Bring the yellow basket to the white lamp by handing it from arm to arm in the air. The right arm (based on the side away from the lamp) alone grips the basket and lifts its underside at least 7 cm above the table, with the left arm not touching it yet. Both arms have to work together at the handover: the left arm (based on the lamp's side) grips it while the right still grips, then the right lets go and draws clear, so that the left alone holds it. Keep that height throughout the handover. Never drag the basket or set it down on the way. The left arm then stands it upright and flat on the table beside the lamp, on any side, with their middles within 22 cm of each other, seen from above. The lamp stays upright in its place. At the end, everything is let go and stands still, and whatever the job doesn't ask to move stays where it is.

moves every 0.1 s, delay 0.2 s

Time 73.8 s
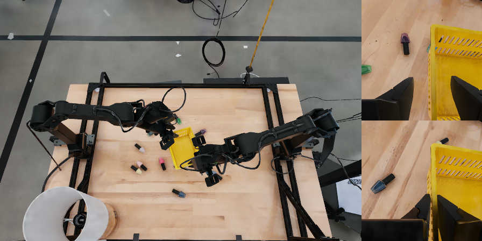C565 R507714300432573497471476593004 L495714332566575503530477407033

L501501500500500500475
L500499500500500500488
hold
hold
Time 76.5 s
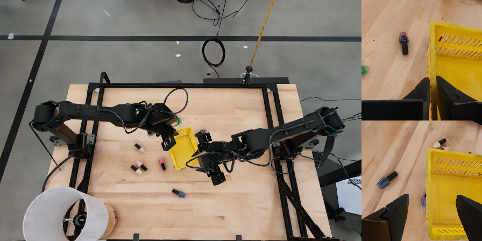C565 R514704300433574497471476593046 L497715332566575502530477407004

R535481512 L495500490500502500497
R526488508 L489500481500504500497
R512495504 L480500464500508500497
R504498502 L473501455500510500497
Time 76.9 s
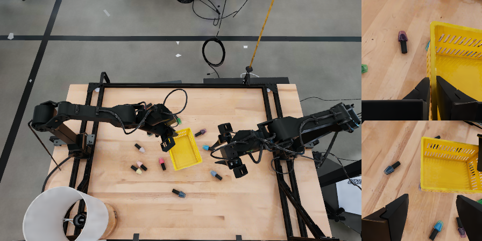C565 R529693304432574498471476593046 L495715330566575501528477407004

L468503446499512500497
L466503443499513500497
L466507443499513500497
L466511443500513500497
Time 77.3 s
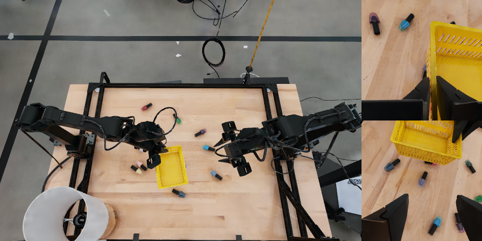C565 R531692305432574498471476593046 L484716311566575491514477404004

L469520449500512500497
L472526454500512500497
L481536469499510500497
L488541480499509500497
